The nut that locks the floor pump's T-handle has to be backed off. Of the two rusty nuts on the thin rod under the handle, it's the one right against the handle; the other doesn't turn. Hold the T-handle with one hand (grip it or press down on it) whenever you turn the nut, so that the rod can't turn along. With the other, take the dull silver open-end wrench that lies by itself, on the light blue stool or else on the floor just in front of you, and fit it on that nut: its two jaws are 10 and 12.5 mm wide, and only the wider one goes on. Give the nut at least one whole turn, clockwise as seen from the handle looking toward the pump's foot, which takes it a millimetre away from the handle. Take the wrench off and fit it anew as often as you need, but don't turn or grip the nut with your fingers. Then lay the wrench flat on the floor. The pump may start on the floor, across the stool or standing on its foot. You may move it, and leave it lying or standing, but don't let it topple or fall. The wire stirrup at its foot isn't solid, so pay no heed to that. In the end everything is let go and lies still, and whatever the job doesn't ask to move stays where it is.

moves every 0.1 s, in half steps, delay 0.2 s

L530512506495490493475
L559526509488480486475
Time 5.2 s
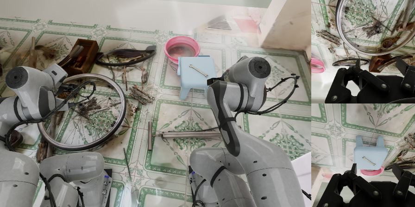C558 R574690390496587549400499493089e568646239 L393689381496588548400499495087e418645233

L609544517479464477479
L642558523471452470489
L662564528466446466500
L670564531462442463500
L673560533462442463500
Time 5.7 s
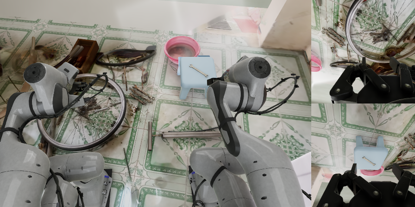C558 R574690390496587549400499493089e568646239 L410697383499592538404510473064e420641239

L675558535460442461500
L679558538460442461500
L679558538460442461500
L681558538460442461500
L683558538462442461500
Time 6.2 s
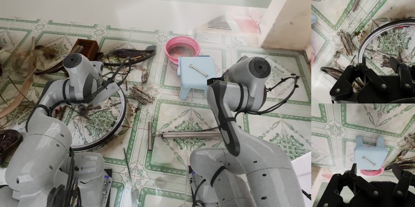C558 R574690390496587549400499493089e568646239 L441710387511598519425521437064e423629256

L683560536464444461500
L683562532466446464500
L684562514470452468500
L682562496475458473500
L680560473481466478500
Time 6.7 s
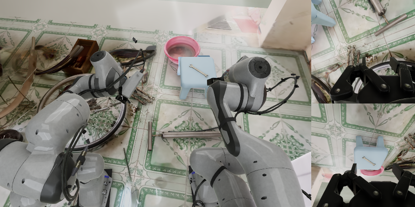C558 R574690390496587549400499493089e568646239 L475724391531595504459517410064e424621279

L674556457484470482500
L672554446486474484500
L668554444488476484500
L668556444488478484500
L668558444488478484500
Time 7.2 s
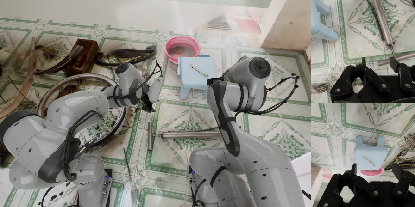C558 R574690390496587549400499493089e568646239 L506737380540592501477511403064e426620294

L670558444488478484500
L672560442486478484500
L674562442486478484500
L674564444486478484500
L667582448486480484500
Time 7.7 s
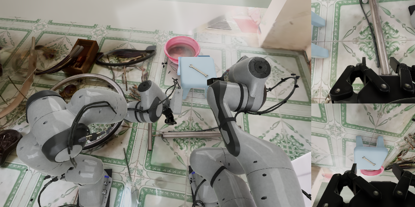C558 R574690390496587549400499493089e568646239 L532747369546589501489507401064e432623309

L657600452488480484500
L614608473491486489500
L578608491493490493500
L545574508497494496500
L530536518
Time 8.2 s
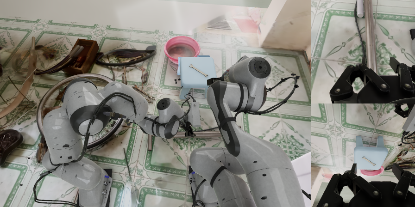C558 R574690390496587549400499493089e568646239 L554764358552585499498500400064e444634328

L522508517
L519492512
L515488510
L513488508
L509492505
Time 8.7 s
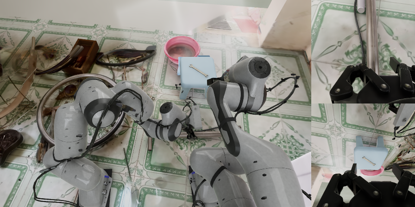C558 R574690390496587549400499493089e568646239 L557769359553585498501498400064e449640335

L506496503
hold
hold
hold
hold
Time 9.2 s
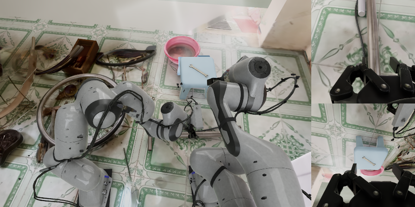C558 R574690390496587549400499493089e568646239 L558769360553585500500500400064e449640335

hold
hold
hold
hold
hold
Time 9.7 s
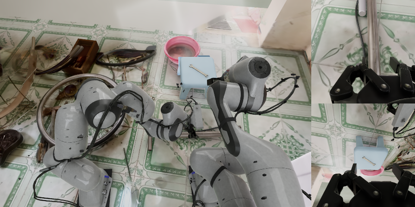C558 R574690390496587549400499493089e568646239 L558769360553585500500500400064e450640335

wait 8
L498506498
L500512498
L500514498
L502518498500500502500
L504524498
L506524501
L508524501500500502500
L510528503
L512526503
L516528504
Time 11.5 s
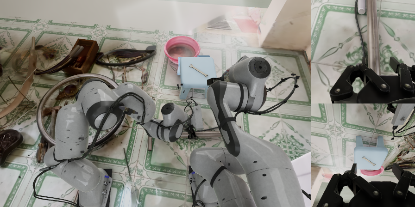C558 R574690390496587549400499493089e568646239 L558771359552586500500500400064e451640334

L518530504498500500500
L517530506
L519532506
L519534506
L517532506
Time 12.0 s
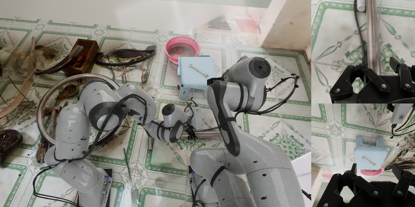C558 R574690390496587549400499493089e568646239 L558773359551586500500500400064e452641334

L517534506
L515534506
L515532506
L515534506
L515534506
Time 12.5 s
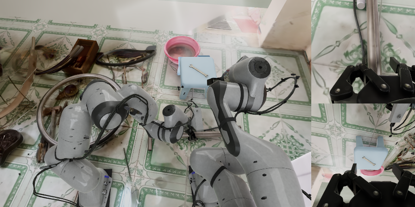C558 R574690390496587549400499493089e568646239 L558776359551586500500499400064e454644336

L515532506e520528517
L515532506
L515530506
L515528506
L515530508
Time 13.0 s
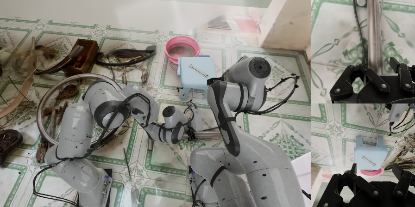C558 R574690390496587549400499493089e568646239 L558778359551586500501499400064e455645337

L513530508
L513530508
L511528507
L511528507
L511524507
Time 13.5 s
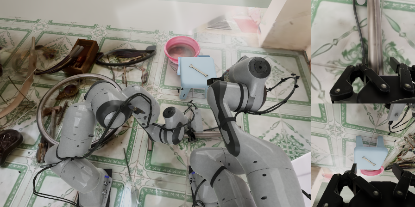C558 R574690390496587549400499493089e568646239 L559780359551586500501499400064e456647338

L511522505
L511518505
L511518505
L511518505
L511518505
L512516503
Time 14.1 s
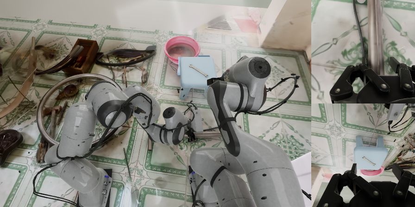C558 R574690390496587549400499493089e568646239 L559781359551586500501499400064e456648338

L510512501
L508504499
L504500497
hold
L498496500
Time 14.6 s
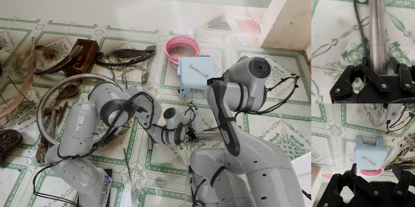C558 R574690390496587549400499493089e568646239 L560784360552586500500500400064e458650340

L496496502
L496496502
L496496502
L496496502
L496496502
L496496502
L496496502
L496496502
L496496500
L496496498
L498498498
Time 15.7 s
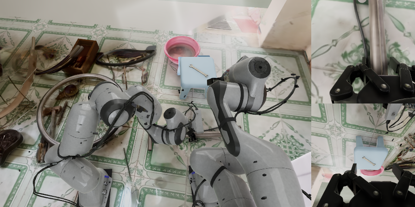C558 R574690390496587549400499493089e568646239 L560784360552586500500500400064e458650340

L496498498
L496500498
L496500498500500502460e503494488
L496500498500500502460e503494488
L498500496500500502460
L503500494500502502460
L503502494500502502460
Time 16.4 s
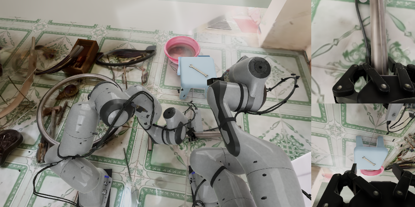C558 R574690390496587549400499493089e568646239 L560783361552586500501500400039e458650340

L500502496500502502462
L502502496500502502462
L502502496500500502462
L502502496
L502502496e500502504
